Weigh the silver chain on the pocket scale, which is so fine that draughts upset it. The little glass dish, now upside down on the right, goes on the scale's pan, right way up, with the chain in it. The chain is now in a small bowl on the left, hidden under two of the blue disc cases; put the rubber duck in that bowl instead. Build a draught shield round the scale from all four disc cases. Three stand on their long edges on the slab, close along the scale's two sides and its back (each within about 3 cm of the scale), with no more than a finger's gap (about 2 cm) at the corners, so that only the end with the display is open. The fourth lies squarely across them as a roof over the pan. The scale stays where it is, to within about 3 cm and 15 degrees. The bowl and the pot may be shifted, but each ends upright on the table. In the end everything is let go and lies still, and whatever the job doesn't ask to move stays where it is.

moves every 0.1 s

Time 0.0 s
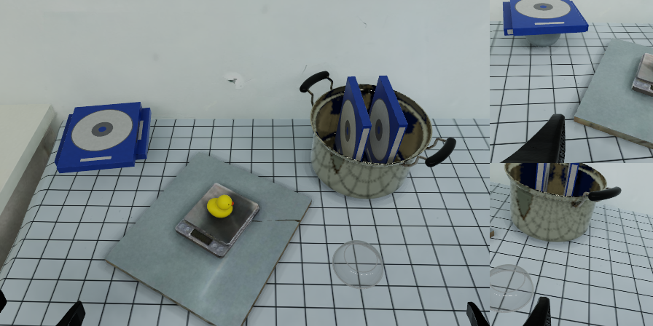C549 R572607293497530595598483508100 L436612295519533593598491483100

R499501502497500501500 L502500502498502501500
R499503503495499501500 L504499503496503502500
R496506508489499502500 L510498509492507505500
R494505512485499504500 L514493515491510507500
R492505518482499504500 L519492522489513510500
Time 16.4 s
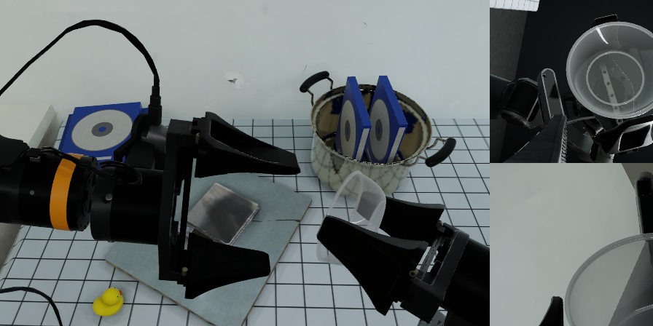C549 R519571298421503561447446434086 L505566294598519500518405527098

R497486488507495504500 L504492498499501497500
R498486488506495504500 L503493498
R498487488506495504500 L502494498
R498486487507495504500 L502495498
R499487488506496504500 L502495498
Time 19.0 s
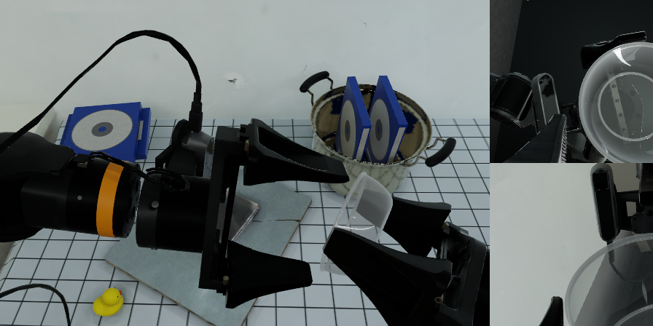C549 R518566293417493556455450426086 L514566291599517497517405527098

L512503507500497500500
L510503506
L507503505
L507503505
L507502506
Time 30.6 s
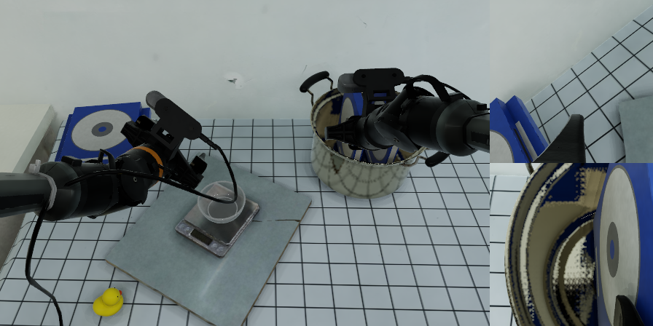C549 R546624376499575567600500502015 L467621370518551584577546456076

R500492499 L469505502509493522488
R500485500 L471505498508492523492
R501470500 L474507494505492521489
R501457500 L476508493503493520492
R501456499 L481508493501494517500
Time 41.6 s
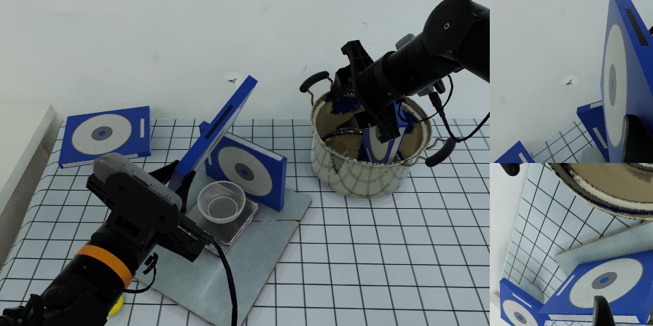C549 R531601364459583539533553422040 L478593329538516591580544459015

R520499506507490488500 L508502467496510488490
R522498507507489486500 L508509468493509487490
R523497507508488484500 L508516468489509486490
R526495508509486482500 L509526476485506486490
R528494509510485481500 L510534485482504488490
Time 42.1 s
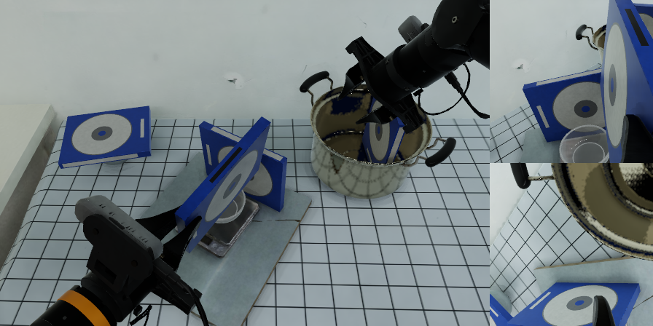C549 R539600367468585542558553438040 L481600316552522583581520444015

R528494510509485481500 L510537499481499490490
R527494510509485481500 L510541508481496493490
R521496507506490485500 L507529509487496496490
R522496507506490485505 L505518510491496496490
R523496509507489483505 L504512510494496497490
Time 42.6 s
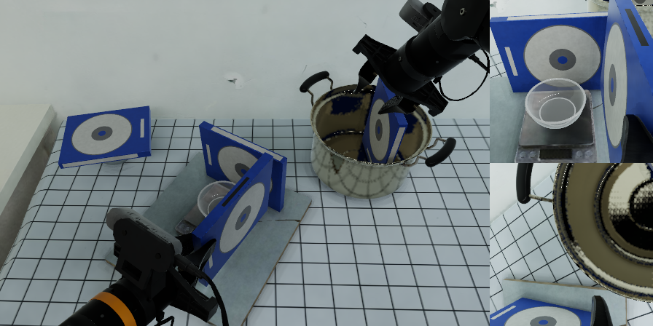C549 R546599370478586546578544455043 L484614317550537578583503445015

R525497511508486481500 L503507508497497497490
R526498513509485480500 L502502505
R526500514509485480500 L501498503
R525501516509485480500 L501495503
R523503517509485480500 L501494503
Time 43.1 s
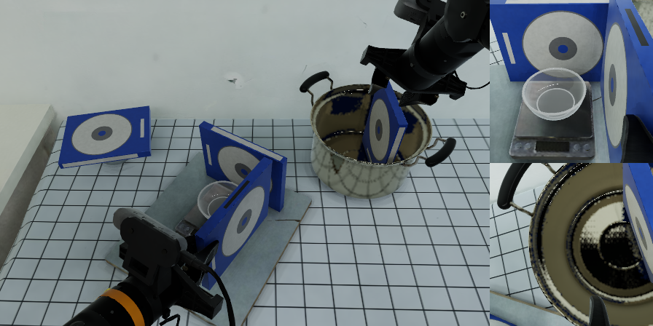C549 R553600373488586550594526478044 L484617318549539578584501446015

R521505517508486481500 L501494503
R518503514507490485500 L501495503
R516504511506492488500 L500497502
R514504509505493490500
R513506508503493491500
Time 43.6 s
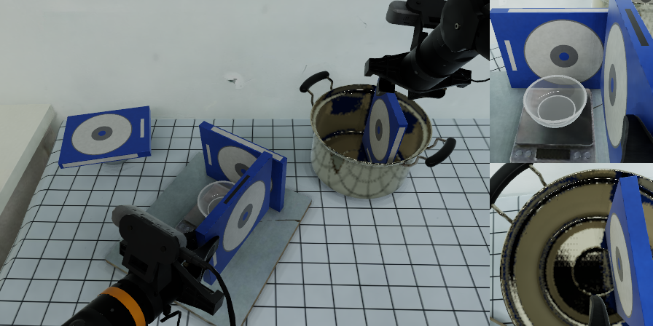C549 R557601377494583555599511494044 L484615318549537579585500447015

R512507507503494491500
R511506506502496493500
R511505506503496493500
R511505506502495493500
R510504505502497494500
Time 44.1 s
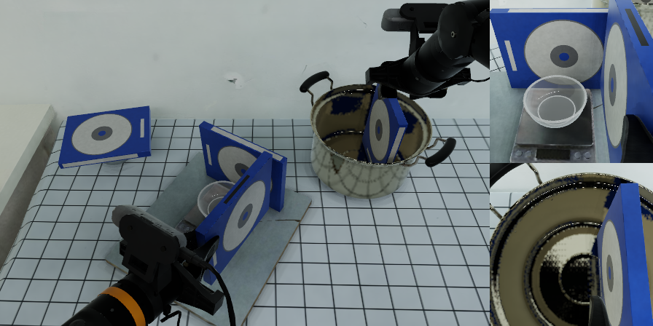C549 R559604379496583556600504502044 L484615318549537579585500447015

R509503503501499496500
R508501502
R508500502
R507500502
R507500502
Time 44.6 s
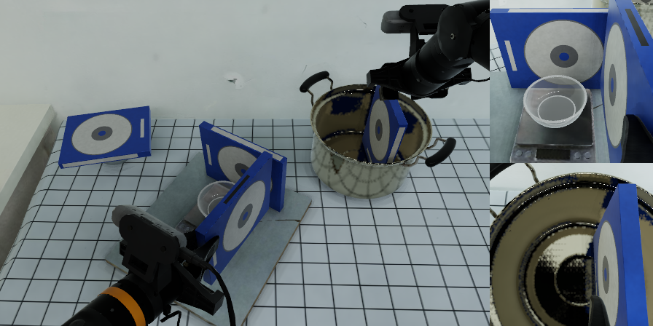C549 R560604380497583556600502503044 L484615318549537579585500447015

R506500502
R504500501
R502500501
hold
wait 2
L500503501
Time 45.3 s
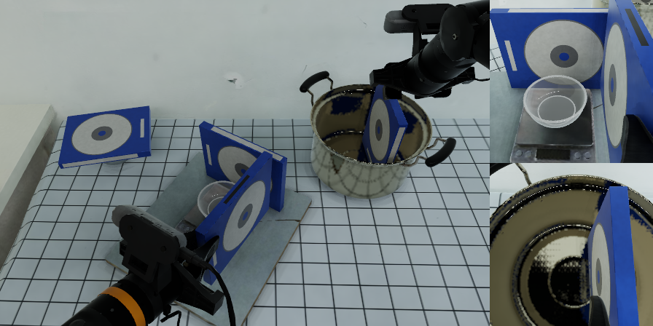C549 R561604380498582557600501502044 L484615318549537579585500447015

L501506503
L501513506502500498490
L502517508503500497490
L501519507503500497490
L500518505502500498490
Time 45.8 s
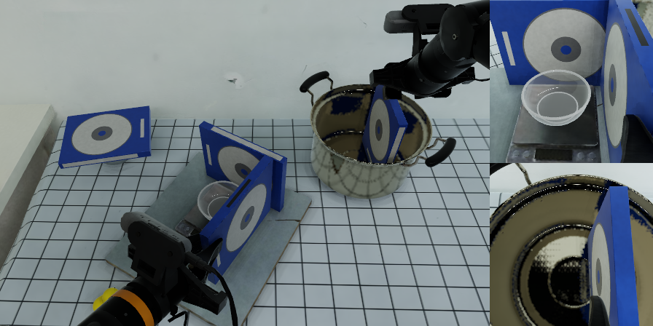C549 R561604380498582557600501502044 L485622321550535580585500447015

L499515502
L499513501
L499508500
L498505499
L498502499
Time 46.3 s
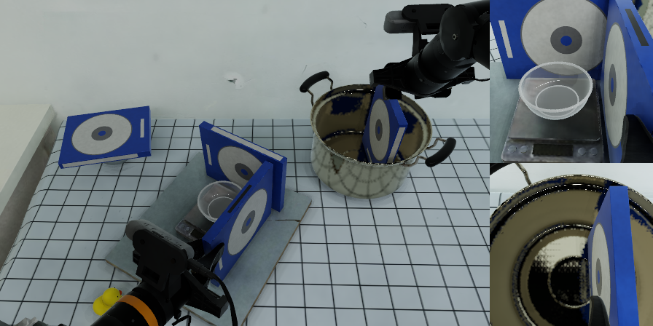C549 R561604380498582557600501502044 L485626322550534580585500447015

L498502499
L498501499500500500522
L498501499500500500522
L498501499499500500517
L498503498
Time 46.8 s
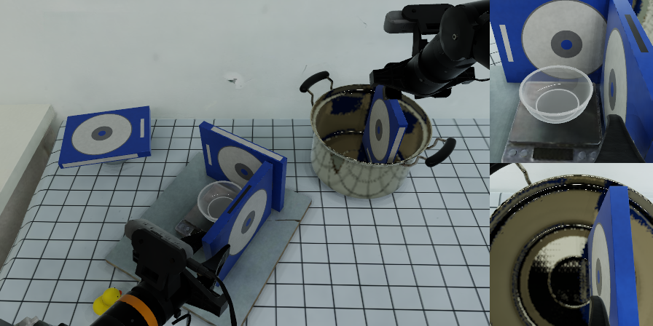C549 R561604380498582557600501502044 L485625322550532580585500447035

L498504498
L498504498
L499503498
L500502499
L500501499
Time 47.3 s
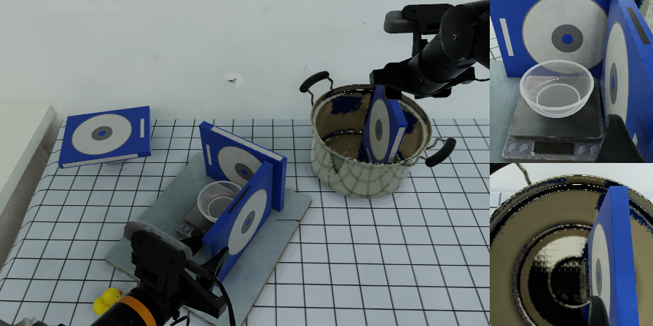C549 R561604380498582557600501502044 L484626322550534580585499447035

L499497497
L498493496
L494487491
L492482487
L488479485502501503500
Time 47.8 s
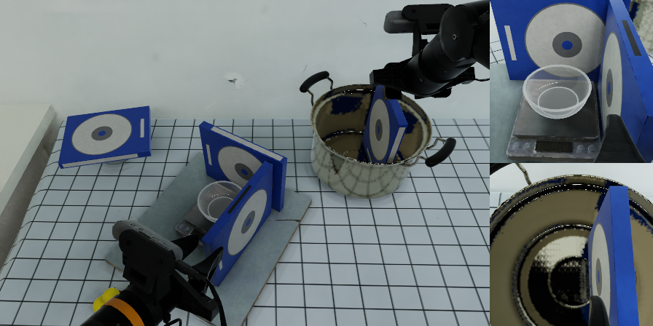C549 R561604380498582557600501502044 L483622319551533580585498447035

L484478485504501504500
L479481489507503509500
L475483492510505512500
L472489500512505517500
L473494504513505520500
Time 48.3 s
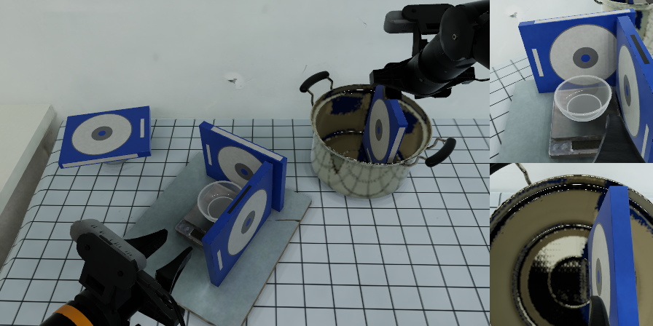C549 R561604380498582557600501502044 L473614316550531581582515444035

L474500512512504523500
L475503518511502524500
L475507525509502524500
L475509531508501524500
L485506524505502517500
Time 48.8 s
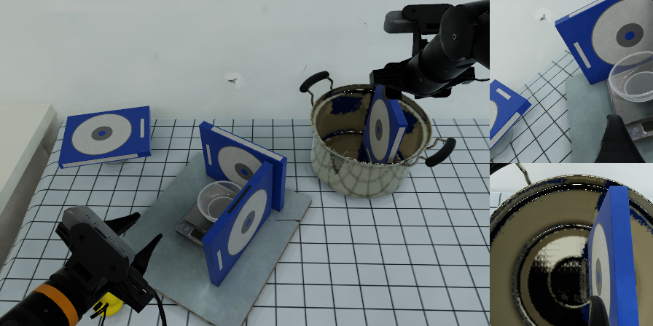C549 R561604380498582557600501502044 L462616323542534584572543446035

L485505525505503516505
L481506529505503517505
L483506526505503515500
L481507526506504516500
L477507529507505518500
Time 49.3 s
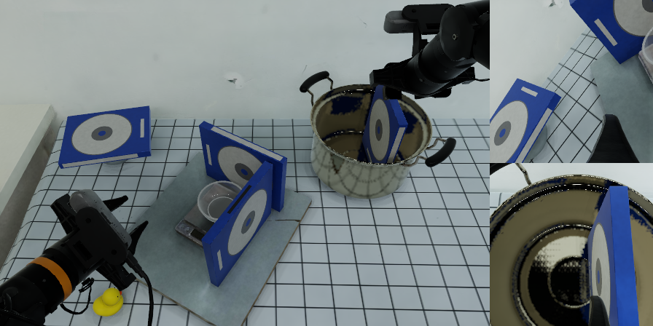C549 R561604380498582557600501502044 L453620333536539585558562447039

L482502525507504514500
L481501526508506515500
L478503528509506516500
L481502524508505513500
L480503525509506514500
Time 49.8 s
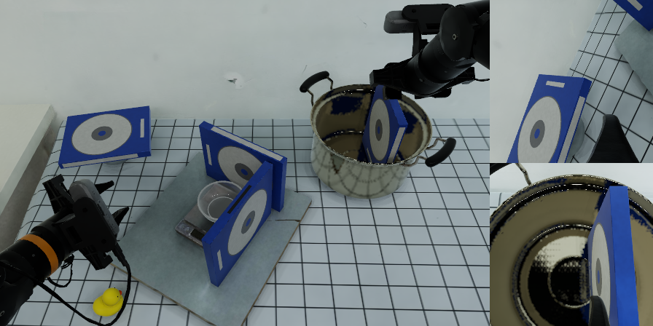C549 R561604380498582557600501502044 L444623343534539585540576449039

L476504527510506515500
L478504525509505514500
L477505526509506514505
L474507527509506515505
L475506526509505513500
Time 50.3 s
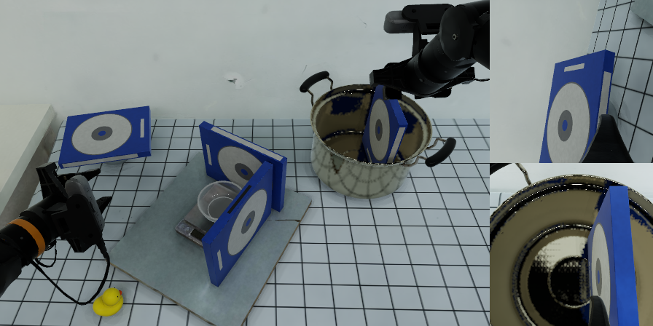C549 R561604380498582557600501502044 L434627352533538587521586454044

L474507526510506514500
L475507526510506514500
L476506525510506513500
L480505521509506512500
L483503517508505510500
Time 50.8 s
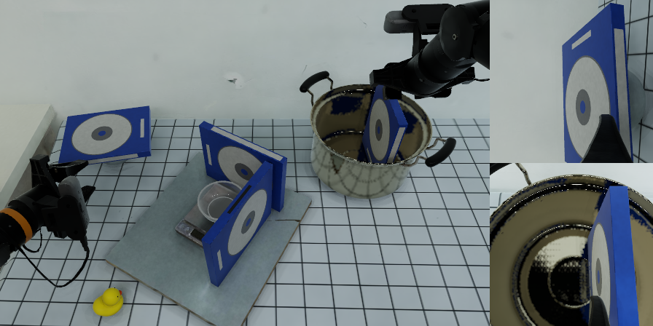C549 R561604380498582557600501502044 L424632361533535588502593462044

L486502514507505508500
L489501512506504506500
L491500510505503505500
L493500509505503504500
L493500508505502504500
